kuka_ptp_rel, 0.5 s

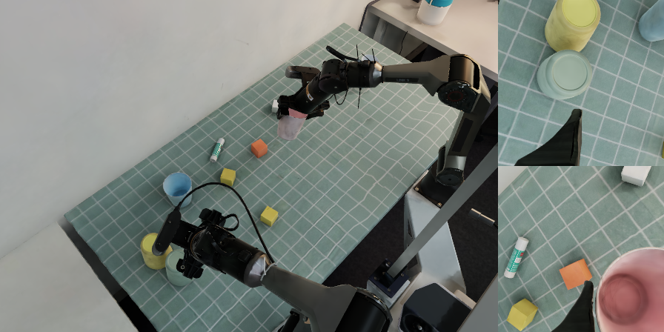R joints 27 101 -78 -11 48 68, 393 -128 142, 38 5 -92, -53 -80 -26, 73. L joints 12 68 -47 -15 47 -7, 280 308 168, 46 -11 -88, 35 -89 29, 86. Camera -30 456 985, 39 -38 -84, -69 -72 0

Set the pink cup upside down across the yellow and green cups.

R: PTP_REL {A1 -4.22, A2 -0.82, A3 -2.20, A4 23.05, A5 -0.26, A6 -8.41}
R: GRIP(66.7)
L: PTP_REL {A1 -3.28, A2 5.16, A3 -9.10, A4 -12.98, A5 8.15, A6 -12.57}
L: GRIP(86.3)
